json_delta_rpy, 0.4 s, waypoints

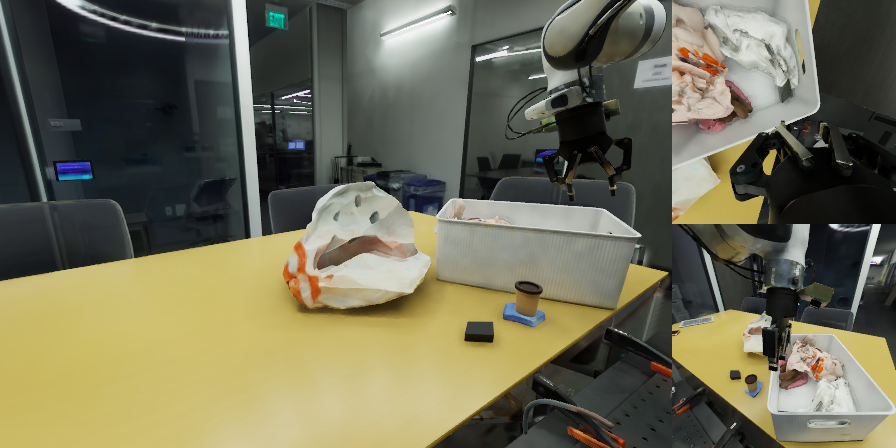R 335 -177 229, -27 -7 -96, -90 -34 28, 56. Camera 2 560 341, 86 -45 -25, -46 -89 -1

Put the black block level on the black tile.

{"arm": {"position": {"x": 9.0, "y": -28.1, "z": -47.7}, "rotation": {"roll": 1.8, "pitch": 3.5, "yaw": 6.3}}}
